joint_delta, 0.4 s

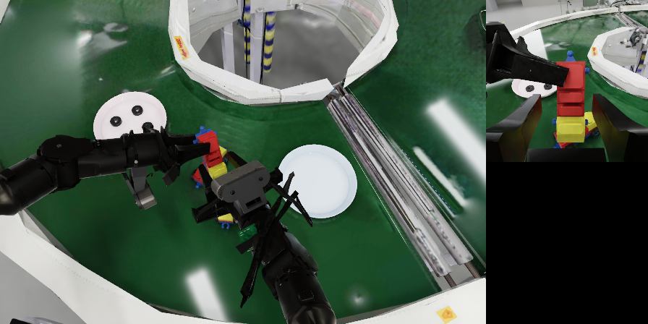R joints 29 99 -54 -36 -30 35, 406 9 186, 67 70 -24, 70 -71 -10, 49. L joints -18 99 -67 -89 35 -105, 435 43 189, 52 -76 -38, -59 -65 48, 29. Camera 168 -115 748, 41 13 -90, 27 -96 -1

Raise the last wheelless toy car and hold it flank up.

R494502505504491494501 L500500500500500500471
